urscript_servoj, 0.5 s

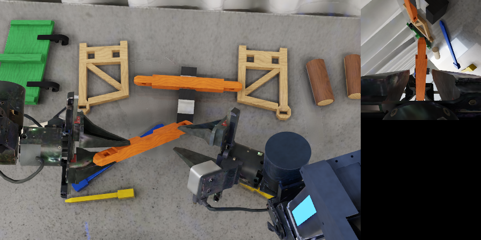R joints 18 138 47 75 -46 -62, 396 3 112, 41 89 -21, -65 12 -75, 41. L joints 3 127 67 -27 74 -43, 364 98 157, 6 -96 -26, -65 16 -74, 22. Camera 163 2 834, 35 1 -94, 2 -100 0
servoj([0.3124, 2.4015, 0.8160, 1.3119, -0.8112, -1.0792]) # right
rq_move(131) # right
servoj([0.0449, 2.2245, 1.1608, -0.4693, 1.2843, -0.7505]) # left
rq_move(189) # left

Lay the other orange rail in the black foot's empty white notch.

servoj([0.3437, 2.4236, 0.8642, 1.2875, -0.7825, -1.0576]) # right
rq_move(127) # right
rq_move(255) # left
